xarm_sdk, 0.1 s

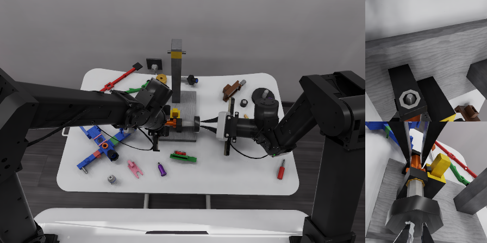R 342 -82 64, 22 94 -26, 88 -8 47, 9. L 344 33 65, 38 -26 -89, 92 -2 39, 17. Camera 0 -1 700, 48 -2 -88, 1 -100 3
right.set_servo_cartesian([341.9, -82.1, 64.2, 118.8, -57.3, 141.9])
right.set_gripper_position(91)
left.set_servo_cartesian([344.2, 33.1, 65.5, 156.1, 13.7, 83.0])
left.set_gripper_position(161)

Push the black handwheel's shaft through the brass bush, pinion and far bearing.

right.set_servo_cartesian([341.8, -82.1, 64.2, 118.8, -57.3, 141.9])
left.set_servo_cartesian([344.4, 33.1, 65.3, 156.1, 13.7, 83.0])
left.set_gripper_position(0)
